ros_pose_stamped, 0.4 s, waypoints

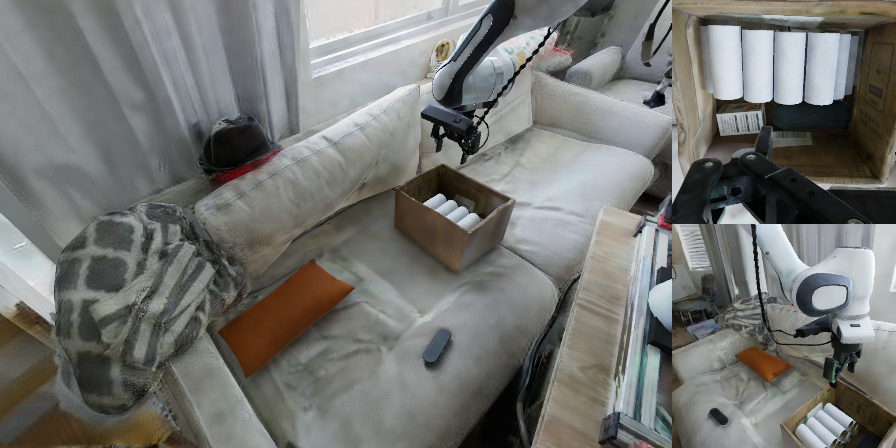R 550 -336 491, 0 0 -100, 97 -23 0, 87. Camera 275 543 1071, 47 -54 -70, -79 -61 -6
pose: {position: {x: 0.5497, y: -0.3365, z: 0.4910}, orientation: {x: -0.783, y: -0.622, z: -0.001, w: 0.001}}
gripper: {position: 0.0875}

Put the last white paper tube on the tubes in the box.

pose: {position: {x: 0.5508, y: -0.3376, z: 0.4897}, orientation: {x: -0.784, y: -0.621, z: 0.002, w: 0.002}}
gripper: {position: 0.0879}
